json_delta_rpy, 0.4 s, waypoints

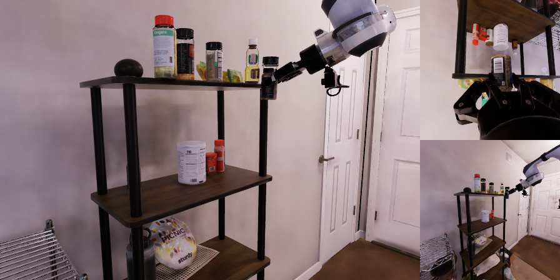R 660 -174 346, 83 33 -44, -38 92 -2, 52. Camera 119 540 293, 75 -64 -15, -65 -76 -1

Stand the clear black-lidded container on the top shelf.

{"arm": {"position": {"x": -5.1, "y": -5.3, "z": 95.6}, "rotation": {"roll": 0.7, "pitch": 1.3, "yaw": 0.3}, "grip": 0.14}}
